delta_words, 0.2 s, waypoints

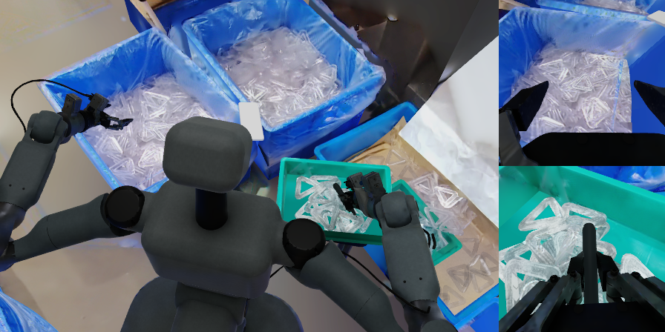R 287 1240 691, -26 78 58, 90 -2 44, 16. L -426 1193 982, 47 58 67, 81 2 -59, 101. Camera 1720, 0 84 54, 100 0 0

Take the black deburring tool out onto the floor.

R right 1 up 7 near 1 tipaway 0 close 16
